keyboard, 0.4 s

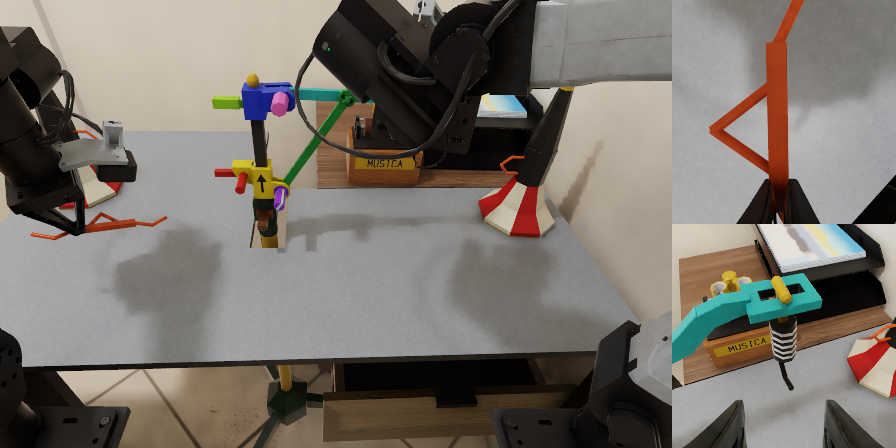R 116 224 457, 25 44 86, 96 1 -28, 39. L -330 354 395, 6 99 9, 53 5 -85, 8. Camera 465, 2 66 75, 100 -3 0

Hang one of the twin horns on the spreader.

R> d39 f10 s9 i4 e2 l2 L> x8
